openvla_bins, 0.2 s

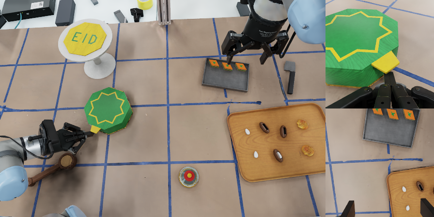R 232 -131 594, 2 44 90, 100 0 -2, 87. L -275 97 794, 75 -14 65, 48 79 -38, 1. Camera 796, -5 -41 -91

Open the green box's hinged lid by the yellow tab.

128 128 128 128 128 128 254 128 118 110 128 128 128 1
